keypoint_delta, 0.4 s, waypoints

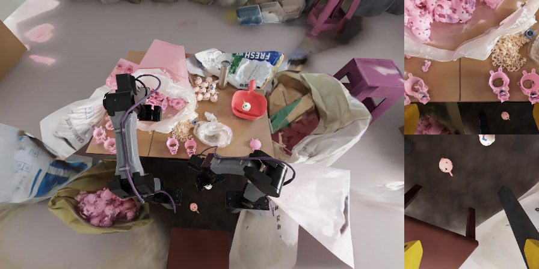R 52 924 226, 2 100 -10, 92 2 40, 82. L -228 618 440, 1 88 47, 100 1 -5, 93. Camera 1336, 1 87 49, 100 -2 0

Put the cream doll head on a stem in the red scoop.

R441663488505478436516491433 L500500500
